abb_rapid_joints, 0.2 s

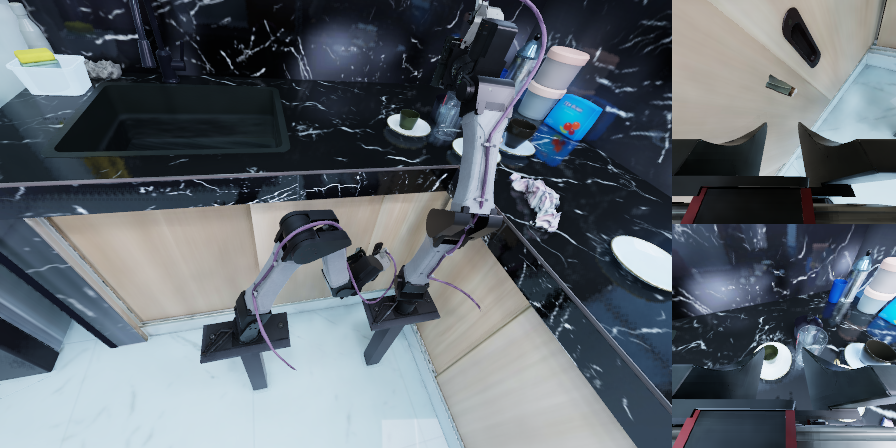R joints -13 85 135 -51 7 0, 336 -327 207, 94 -34 -2, -34 -94 0, 59. L joints -79 118 40 40 -42 16, 195 -123 -383, 78 -44 -45, -63 -48 -61, 49. Camera -331 150 416, 65 -24 -72, -22 -97 11
T_ROB_R: MoveAbsJ [-12.7,85.1,135.4,-51.4,7.2,0.3], vmax, fine, tool0;
T_ROB_R: g_MoveTo 59.5;
T_ROB_L: MoveAbsJ [-78.7,117.6,39.7,40.4,-42.3,15.7], vmax, fine, tool0;
T_ROB_L: g_MoveTo 48.8;

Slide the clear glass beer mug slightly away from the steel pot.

T_ROB_R: MoveAbsJ [-8.2,85.9,135.9,-53.7,16.7,0.6], vmax, fine, tool0;
T_ROB_R: g_MoveTo 60.5;
T_ROB_L: g_MoveTo 49.7;
